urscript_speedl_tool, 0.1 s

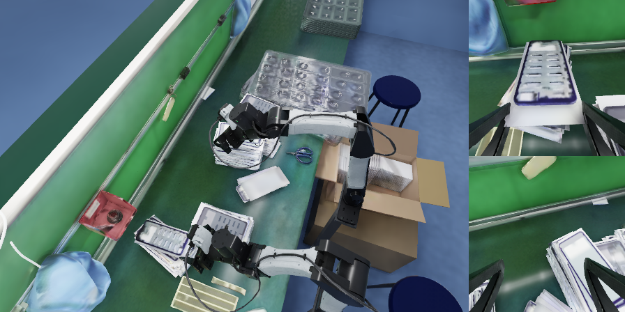R -33 822 655, -62 65 44, 58 1 81, 97. L -141 936 295, -86 43 28, 33 6 94, 84. Camera 1075, 0 83 56, 100 0 0

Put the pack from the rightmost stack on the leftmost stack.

speedl(in_tool([0.003, 0.002, -0.002, 0.00, 0.00, 0.00]), a=5) # right
rq_move(0) # right
speedl(in_tool([-0.042, 0.002, 0.019, 0.02, 0.02, -0.04]), a=5) # left
rq_move(51) # left
